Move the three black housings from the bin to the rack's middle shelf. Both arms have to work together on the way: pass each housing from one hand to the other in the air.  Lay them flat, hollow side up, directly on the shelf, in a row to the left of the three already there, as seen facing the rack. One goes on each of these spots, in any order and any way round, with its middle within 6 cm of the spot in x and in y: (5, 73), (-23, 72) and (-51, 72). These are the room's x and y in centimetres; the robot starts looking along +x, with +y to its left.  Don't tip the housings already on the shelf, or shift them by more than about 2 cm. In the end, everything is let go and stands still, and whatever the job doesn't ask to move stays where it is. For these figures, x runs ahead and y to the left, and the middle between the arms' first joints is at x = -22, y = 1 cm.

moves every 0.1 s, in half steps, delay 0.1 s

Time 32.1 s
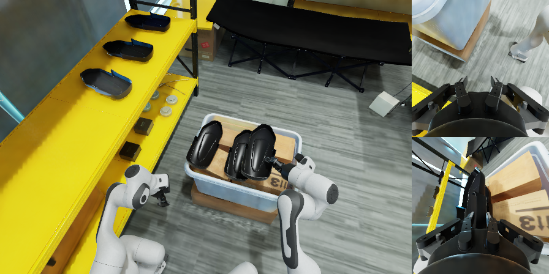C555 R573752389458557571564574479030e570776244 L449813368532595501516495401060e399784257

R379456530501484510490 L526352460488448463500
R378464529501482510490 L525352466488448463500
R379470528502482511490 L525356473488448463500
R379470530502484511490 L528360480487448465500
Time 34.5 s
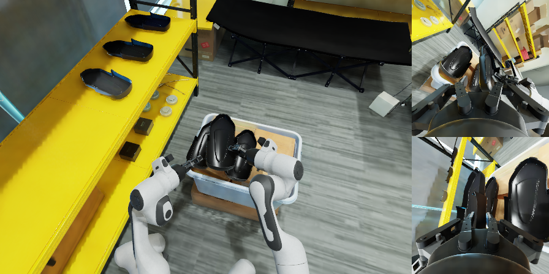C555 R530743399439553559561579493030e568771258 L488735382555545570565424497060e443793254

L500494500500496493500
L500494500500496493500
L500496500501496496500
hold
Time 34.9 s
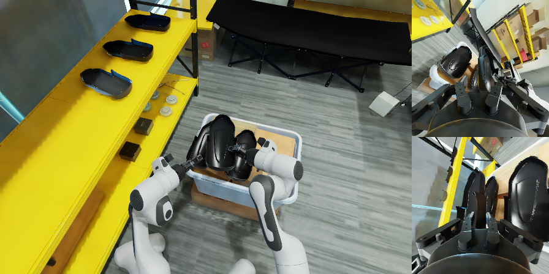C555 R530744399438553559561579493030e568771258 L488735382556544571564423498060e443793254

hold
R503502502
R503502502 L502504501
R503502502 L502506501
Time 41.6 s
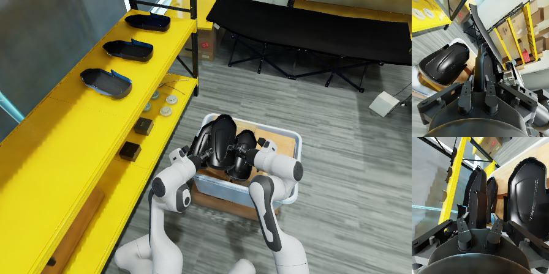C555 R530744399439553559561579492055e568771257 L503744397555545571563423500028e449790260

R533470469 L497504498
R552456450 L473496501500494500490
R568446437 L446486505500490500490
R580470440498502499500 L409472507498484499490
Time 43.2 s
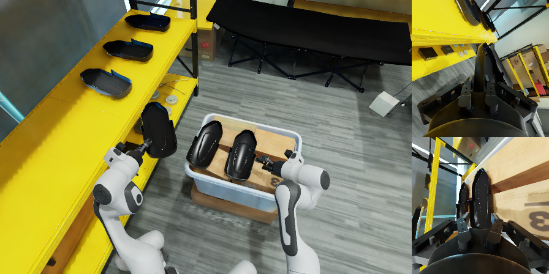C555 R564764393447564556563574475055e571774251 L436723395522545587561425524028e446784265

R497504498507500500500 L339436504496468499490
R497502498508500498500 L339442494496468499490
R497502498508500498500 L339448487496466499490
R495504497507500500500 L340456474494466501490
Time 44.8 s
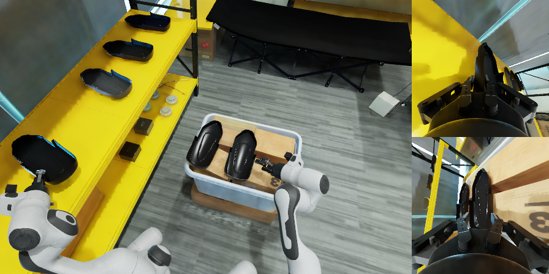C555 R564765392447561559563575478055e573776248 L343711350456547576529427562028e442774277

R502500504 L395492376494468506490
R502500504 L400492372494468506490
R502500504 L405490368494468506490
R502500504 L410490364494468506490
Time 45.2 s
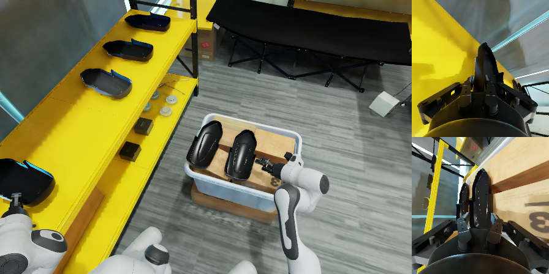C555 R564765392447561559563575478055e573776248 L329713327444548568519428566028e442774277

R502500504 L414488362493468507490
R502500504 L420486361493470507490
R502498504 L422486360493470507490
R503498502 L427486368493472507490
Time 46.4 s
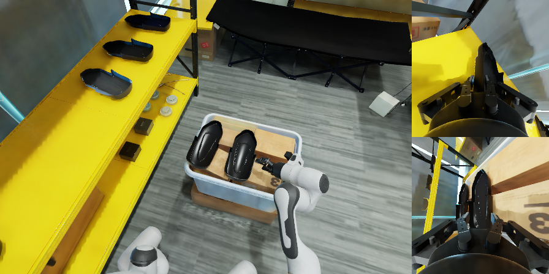C555 R564765393448562559563574478055e573776249 L306721269423547543495429570028e436773276

L477516492492494504490
L482508502492496504490
L486500507494496506490
L490494508494498506490
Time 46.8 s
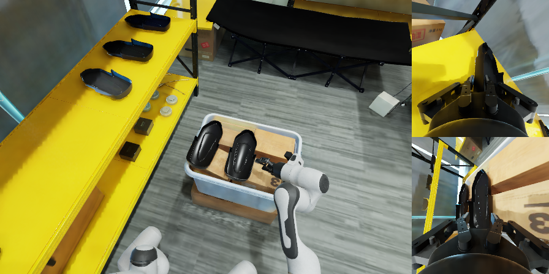C555 R564765393448562559563574478055e573776249 L303725267422548541493429570028e437773276

L492490509494498506490
L493488510494498506490
L493488510494498506490
L495490511495498504490
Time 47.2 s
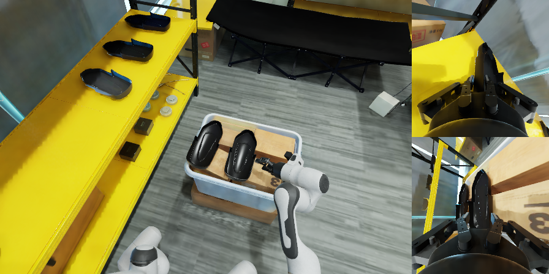C555 R564765393448562559563574478055e573776249 L303725266422548540493430571028e437773276

L494494508
L495498504
L496500499
L497500498
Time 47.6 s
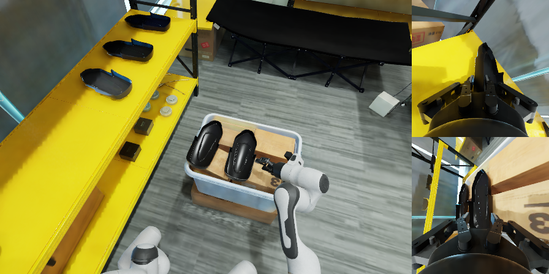C555 R564765393448562559563574478055e573776249 L303724268421547539494431572028e438773277

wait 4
L500504500
L500510500
L500514500
L500518500
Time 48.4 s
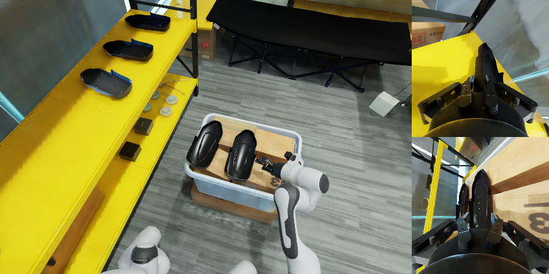C555 R564765393448562559563574478055e573776249 L302724268421547538494431572028e437773277

L501520503
L504520505
L506520506
L510526507
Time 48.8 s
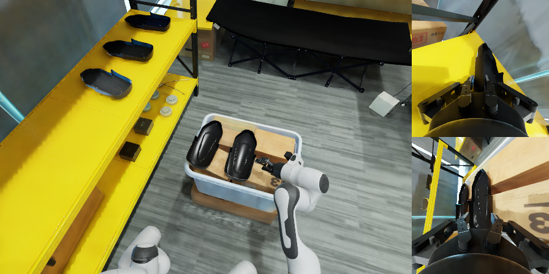C555 R564765393448562559563574478055e573776249 L301726267420548537493432573028e438773278

L512530508
L512536508503506499490
L500500500500500500490
hold
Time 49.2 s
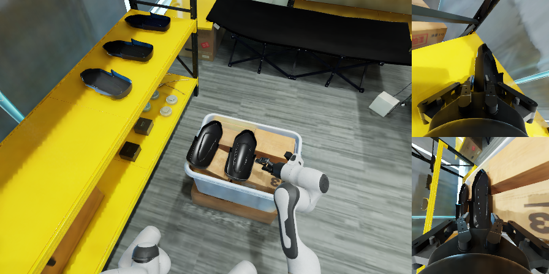C555 R564765393448562559563574478055e573776249 L301726267419546536493431572028e439773278

hold
hold
R495524511 L500500500500500500520
R490550522500498500500 L500500500500500500520
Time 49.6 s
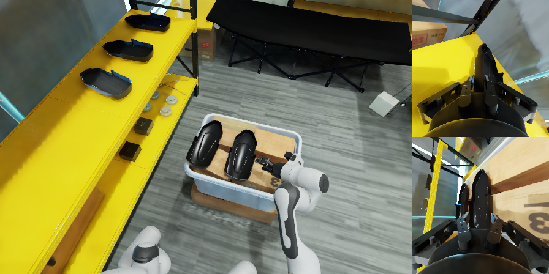C555 R564765393448562559563574478055e573776249 L301726267419546536493431572028e439773278

R485580538 L500500500500500500520
R480600552502496501500 L500500500500500500513
R467594557 L509494497
R455580557 L520488492
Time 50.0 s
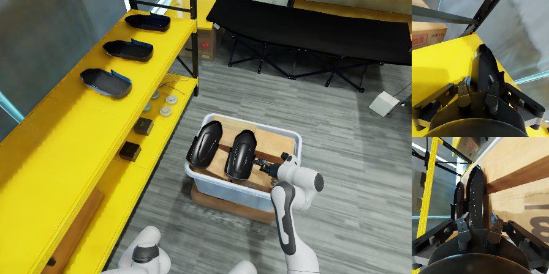C555 R563776397447563557563574477055e573776250 L301726266419546536493431572048e439773278

R451552549 L536476485
R454530541 L550468483
R470514528 L568454480
R483504518 L578444480
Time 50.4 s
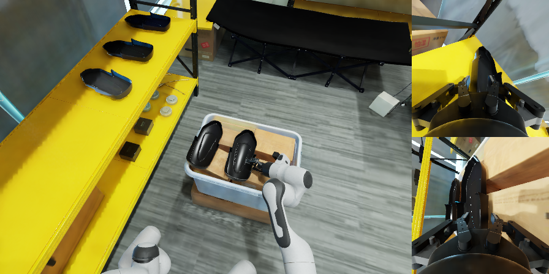C555 R556785403446563556563574477055e574775253 L304722264418545535494432573048e439773278

R493500510506502499460 L584430481
R497498508507500500460 L582418485
R497498508507500500460 L568416492502500494500
R496498507506500502461 L550418500502500494500
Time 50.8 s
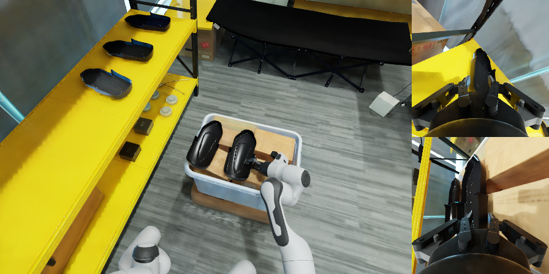C555 R555785404446563556563574477040e574775253 L315713261418545536495432573048e439773278

R496500507504500501471 L522444503503498492500
R495500504504500501470 L504468505504498493500
R497498501503500499470 L496488507504498493500
L497498505504500493500
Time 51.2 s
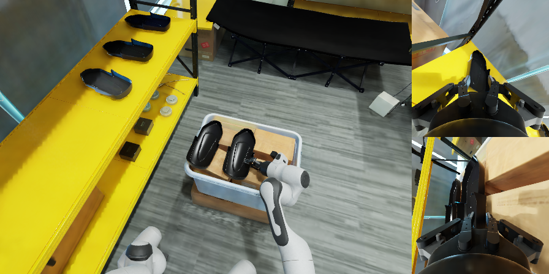C555 R555785405446562557563574479030e574775253 L321703261418545535494433574048e432770279

L502502501504502493500
L506502499506502494500
L504500501505502496500
L503498502
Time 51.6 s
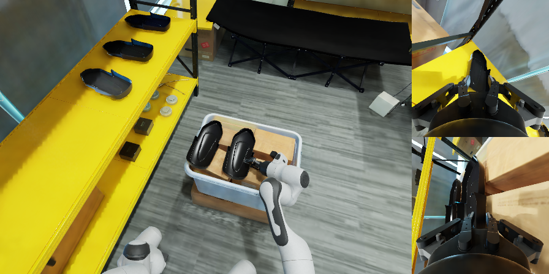C555 R555785405446562557564574479030e573775253 L321703261419547535493432573048e430770279

L501500506
L499500504
hold
hold
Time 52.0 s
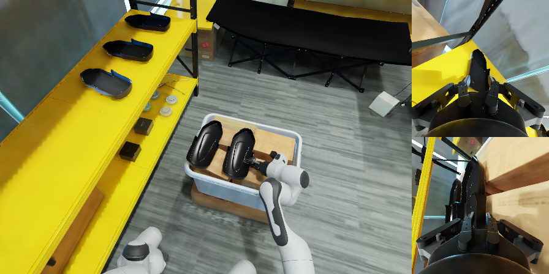C555 R555785405447562557564574479030e573775253 L321703261419547536493432573048e429770279

hold
hold
R500480500 L509498530502506501512
R500458500 L515496560500512500512
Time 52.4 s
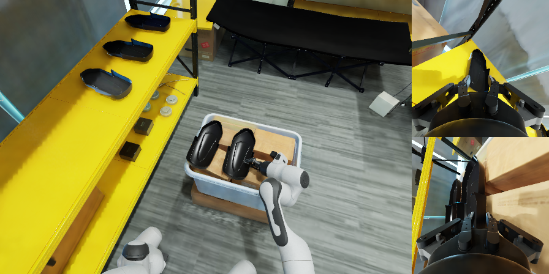C555 R555785405447562557564574479030e573775253 L321703261419547536493432573048e429770279

R498418499 L530496604501520498510
R498386499 L539496636501524498500
R488362497496498502490 L548500656502530497500
R477352502495496504490 L557506665502532497500
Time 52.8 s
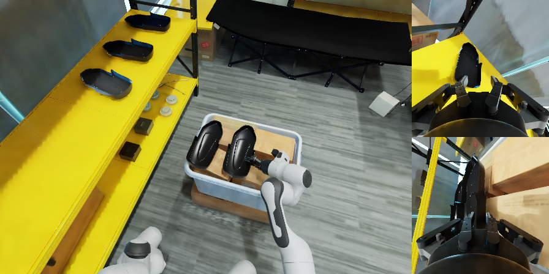C555 R555778404447561558564574481030e573774253 L323700273423547542498431573059e430769280

R456356505492492504490 L566510666502536497500
R438364507492488504490 L572512663501536498500
R413386505492482504490 L578514662503538499500
R396406501492478504490 L581514661504538498500
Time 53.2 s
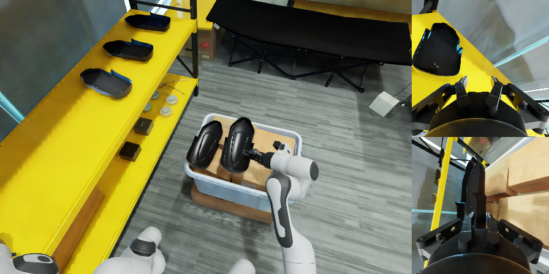C555 R548755400440558555562577487030e571772259 L330698302433548556510431571059e432769283

R394436497492476504490 L585514662504538498500
R399460493491478506490 L588514661503538499500
R435478498491486503490 L594514658503540499500
R468488501492494502490 L600514657503542499500
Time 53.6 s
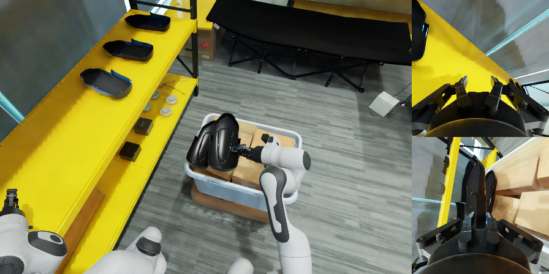C555 R534745399432556547561579494030e569770265 L338698324444549567520430568059e435769283

R492490502493500500490 L612516650506542499500
R501490503493502500490 L622520643506542499500
R501490503493502500490 L631524632506542499500
R501492503493502500490 L641528624504544501500
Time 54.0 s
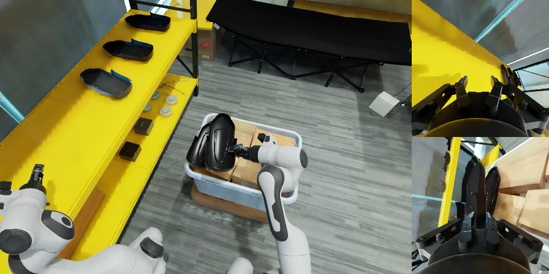C555 R530745399431556545561579495030e569770267 L351698348461550577533429562059e435769283

R498492506 L651532612504544501500
R496494509 L657536604507542500500
R494496508 L665542592507542500500
R497498505 L668548582506540499500
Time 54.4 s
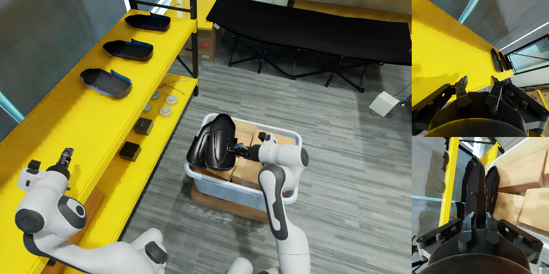C555 R530744399431557544561579493030e568770268 L374700368483549585546427551059e437771280

L674556567506540499500
L678560557506538499500
R505502496 L679564544506536499500
R503502495 L680570533506536499500
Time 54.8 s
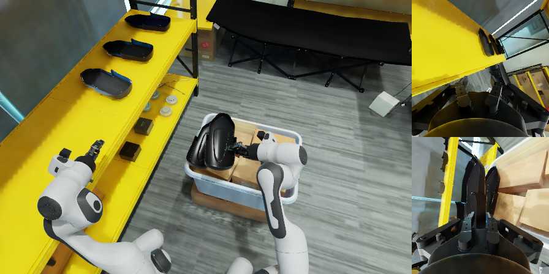C555 R529744400431558544562578492030e567769269 L398704379503548588554426539059e439774275

R501502496 L680574521506534499500
R501502496 L679576515506532499500
R501502496 L679580508504530501500
R501502496 L679582505504530501500
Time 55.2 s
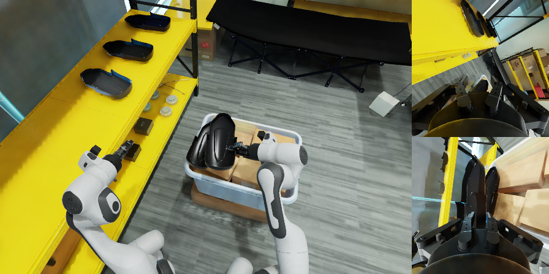C555 R530744400431558544561578492030e567769269 L424711383522547585560424526059e442779269

R501502496 L676584501506528499500
R501502496 L672584501506528499500
R501502496 L670586497506526499500
R501502496 L668588496504526501500
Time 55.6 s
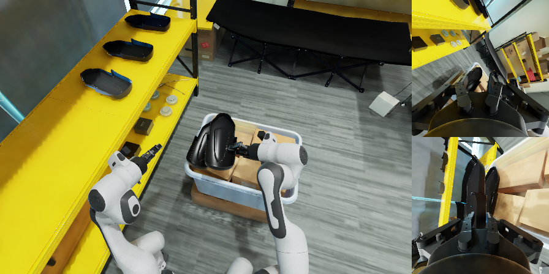C555 R530744400431558544561578492030e567769269 L451718383538546580562423514059e443785262

R501502496 L662588494504524501500
R501502496 L656586495506524502500
R498502496 L635580496506520502500
R498502496 L615576497506516502500
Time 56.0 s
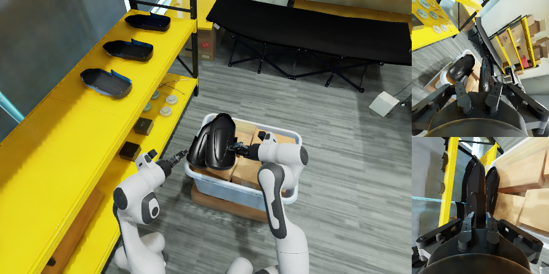C555 R530744399431558544561579492030e567769269 L474725382551545574562422504059e443789258

L568560499506508502500
L532548502505500503500
L507540504507496504500
L499534504507496504500
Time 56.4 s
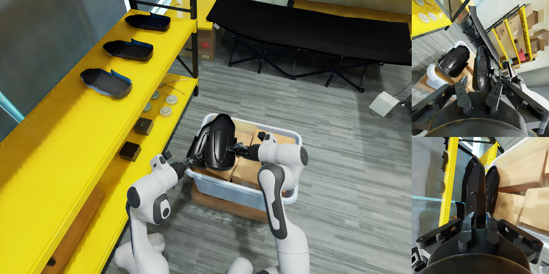C555 R530744399431558543561579492030e568769269 L488730381558544569561421499059e442790256

L499534504507496504500
L499536504507496504500
L499536504504496505500
L497532505502496504500
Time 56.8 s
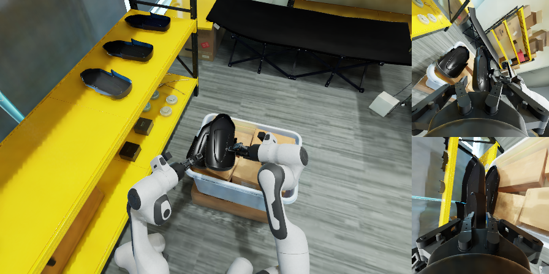C555 R530744399431558543561579492030e568769268 L489731381557542570561421498059e442791255

L496524507
L494512508
L496504507
L498498506
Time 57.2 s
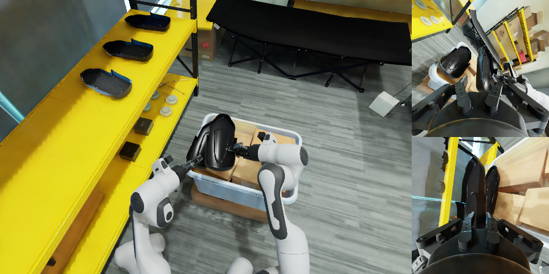C555 R530744399431558543561579492030e568769268 L488735381555543572562422498059e443794253

L499494504
L501494503
L501494503
L501494503
L501494503
L501494503
L501494503
L501494503
L501494503
L501494503
L501496503
hold
